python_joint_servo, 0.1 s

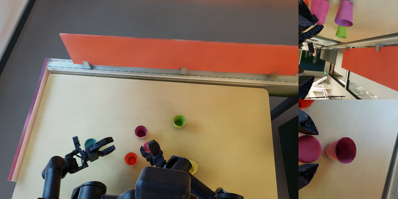R joints -5 -19 53 -105 -35 39 -33, 353 60 93, 61 35 -71, 49 -87 -1, 58. L joints 14 39 8 -78 96 67 -36, 329 240 211, 53 -84 -10, 17 -1 98, 94. Camera 16 43 1495, 41 2 -91, 7 -100 1
right.servo_j([-0.095, -0.336, 0.927, -1.829, -0.605, 0.676, -0.569])
right.gripper.move(0.058)
left.servo_j([0.245, 0.686, 0.136, -1.358, 1.682, 1.167, -0.636])
left.gripper.move(0.094)

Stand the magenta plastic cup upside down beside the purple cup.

right.servo_j([-0.099, -0.329, 0.936, -1.791, -0.592, 0.648, -0.554])
right.gripper.move(0.045)
left.gripper.move(0.095)
